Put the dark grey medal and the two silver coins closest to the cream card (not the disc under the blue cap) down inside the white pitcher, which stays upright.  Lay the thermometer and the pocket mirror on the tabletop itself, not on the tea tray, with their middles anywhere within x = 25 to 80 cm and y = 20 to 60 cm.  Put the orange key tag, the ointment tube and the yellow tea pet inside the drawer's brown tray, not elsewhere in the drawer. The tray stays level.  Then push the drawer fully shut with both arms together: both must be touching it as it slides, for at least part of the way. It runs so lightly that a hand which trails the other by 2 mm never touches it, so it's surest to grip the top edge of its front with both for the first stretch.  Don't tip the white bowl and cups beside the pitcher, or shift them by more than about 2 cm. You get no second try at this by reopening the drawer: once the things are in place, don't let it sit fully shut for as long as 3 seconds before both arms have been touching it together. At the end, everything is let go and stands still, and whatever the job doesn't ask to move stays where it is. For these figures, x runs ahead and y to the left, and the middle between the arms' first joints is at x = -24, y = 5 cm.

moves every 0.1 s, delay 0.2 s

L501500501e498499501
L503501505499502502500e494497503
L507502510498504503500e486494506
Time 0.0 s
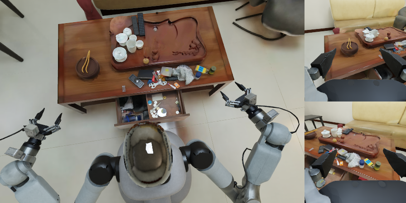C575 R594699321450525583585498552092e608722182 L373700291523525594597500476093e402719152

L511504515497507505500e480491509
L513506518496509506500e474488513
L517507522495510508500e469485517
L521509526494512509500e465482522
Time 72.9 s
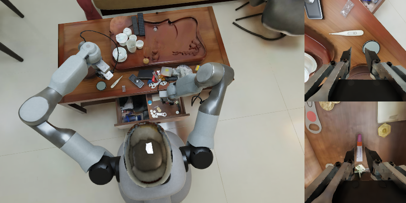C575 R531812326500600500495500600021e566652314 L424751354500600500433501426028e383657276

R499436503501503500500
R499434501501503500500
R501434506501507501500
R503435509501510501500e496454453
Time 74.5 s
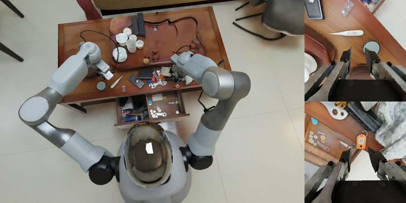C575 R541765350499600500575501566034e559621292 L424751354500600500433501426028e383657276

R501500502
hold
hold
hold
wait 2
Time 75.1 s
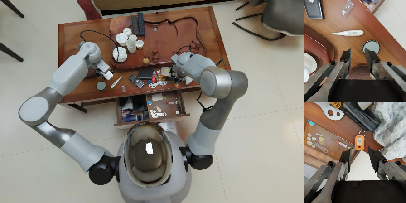C575 R541766350500600500577500564034e557622293 L424751354500600500433501426028e383657276

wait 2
R500506500
R501512500
R501519499
R501522499
R500519499
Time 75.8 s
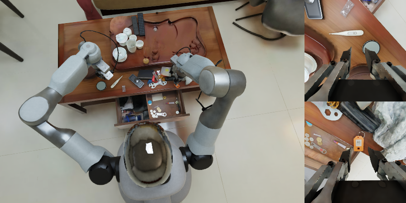C575 R542770351501600501576499564034e557624295 L424751354500600500433501426028e383657276

R500515499
R500510500
R499507499
R499503500499500501476
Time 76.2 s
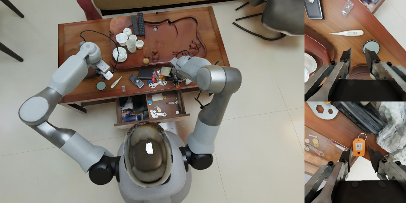C575 R542776351501600500576499564034e556627299 L424751354500600500433501426028e383657276

R499501500499500501476
R500501500500501500482
R500501499500501500487
R500501498500500500487
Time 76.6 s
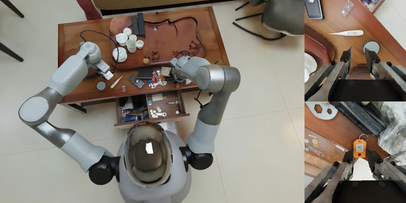C575 R542778351501600500576499564025e556628300 L424751354500600500433501426028e383657276

R500501498500500501487
R500500498
R500499498
hold
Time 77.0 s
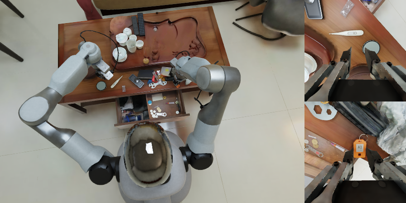C575 R542778351501600501577499564025e556628300 L424751354500600500433501426028e383657276

hold
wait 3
R500496500
R500493501
R500481501500497500490
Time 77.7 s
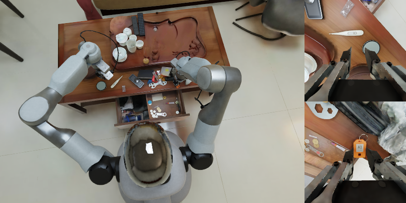C575 R542777350500600500577500564025e557628299 L424751354500600500433501426028e383657276

R500471500500493499490
R498467489501486500490
R495468476501479500490
R492481462500475501490
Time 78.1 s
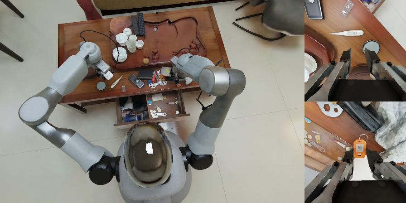C575 R542769350501600500571499570025e558623294 L424751354500600500433501426028e383657276

R490493456500473501490
R491503449499473500490
R491505449499472500490
R492520452499473500490e517502498
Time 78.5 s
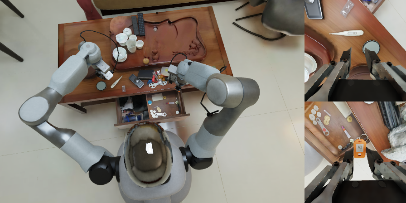C575 R540763335501600501541499591025e561616284 L424751354500600500433501426028e383657276

R492534455499474501490e520513514
R492552466498482501490
R496563479498490500490
R499569490498494500490e502553558
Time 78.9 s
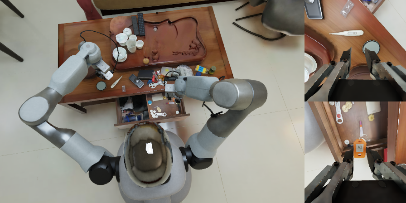C575 R537773319500600502505498600025e566618285 L424751354500600500433501426028e383657276

R500569496499496500490e504561555
R498560499
R498552499499498500490
R498535501
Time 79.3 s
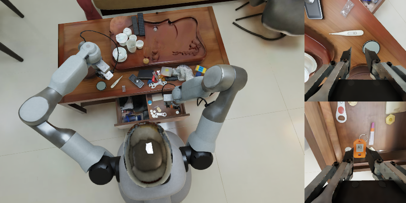C575 R537799315500600501497499600025e566637305 L424751354500600500433501426028e383657276

R499523502e506525512
R498514503e510518507
R498511502
R498506502500500500514
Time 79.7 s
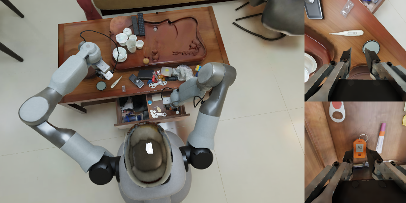C575 R537812315501600500495500600025e565650314 L424751354500600500433501426028e383657276

R499503502501500500513
R499501502501500500510
hold
hold
